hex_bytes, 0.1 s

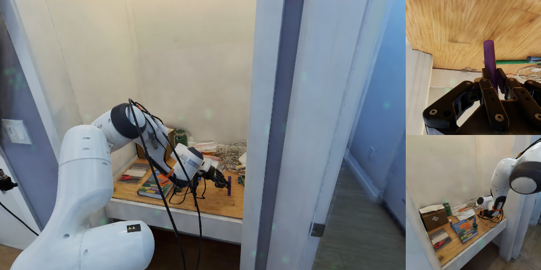R 108 690 866, 76 65 0, -2 2 100, 17. Camera 764, -1 42 91, 100 3 0

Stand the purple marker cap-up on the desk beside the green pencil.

800800800800800800FF2
